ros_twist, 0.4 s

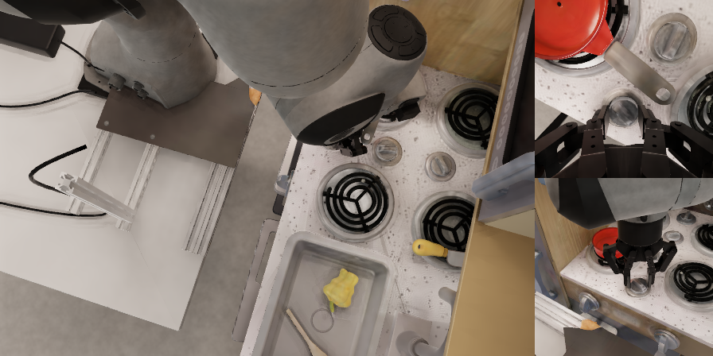R 293 -18 97, -6 -4 -100, 56 -83 0, 32. Camera 261 -302 909, -7 21 -98, 95 31 0

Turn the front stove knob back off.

twist: {linear: {x: 0.000, y: 0.000, z: 0.000}, angular: {x: 0.00, y: -0.02, z: -0.87}}
gripper: {position: 0.023}
